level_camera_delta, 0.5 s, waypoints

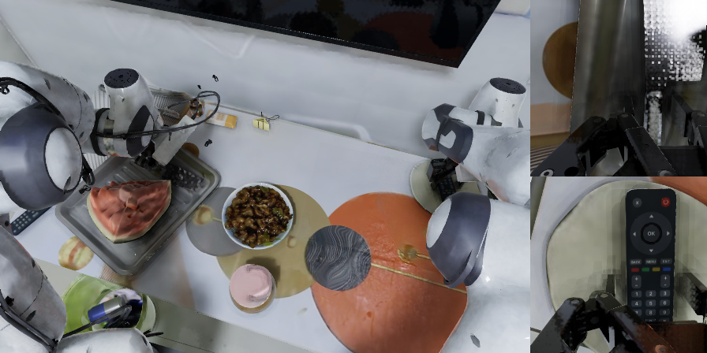R 492 932 456, 1 98 -18, -100 -1 -6, 64. L -291 935 534, 0 100 -1, -48 -1 -88, 41. Camera 951, 0 89 46, 100 0 0

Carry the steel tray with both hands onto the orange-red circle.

R480450500500500500476 L490460500500500501499
